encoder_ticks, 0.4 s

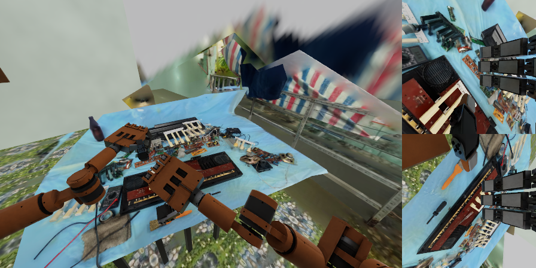R joints 142 -92 -143 -103 10 38 7, 403 121 145, 22 -11 -97, -98 -5 -21, 47, tips -136 -52 131, -146 -105 130, -125 -134 129, -102 -160 116. L joints -139 -43 -28 109 -156 44 -74, 643 304 151, -6 6 -100, 82 58 -1, 43, tips -135 61 127, -140 112 126, -113 136 126, -89 161 115. Torso joints 359. Base. Camera 80 0 609, 86 0 -50, 0 -100 -1
3661,998,417,873,2167,2478,2129,47,-136,-52,131,-146,-105,130,-125,-134,129,-102,-160,116,467,1553,1733,3294,274,2544,1210,43,-135,61,127,-140,112,126,-113,136,126,-89,161,115,359,0,0,2048

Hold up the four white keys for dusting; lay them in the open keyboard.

3661,998,417,873,2167,2478,2129,46,-136,-52,131,-147,-106,130,-125,-135,129,-102,-160,116,428,1565,1771,3298,260,2554,1189,43,-135,61,127,-140,112,126,-112,135,126,-88,160,115,359,0,0,2048
